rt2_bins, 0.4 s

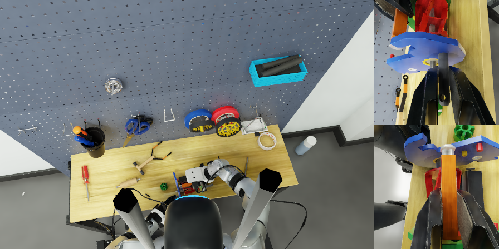R 250 -18 70, -16 62 -76, 97 22 -2, 13. L 202 52 33, 70 -62 -36, -53 -12 -84, 10. Camera 6 17 1128, 43 -3 -90, -4 -100 1

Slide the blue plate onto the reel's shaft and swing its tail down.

0 128 128 128 128 128 128 255 129 126 128 128 128 128 255
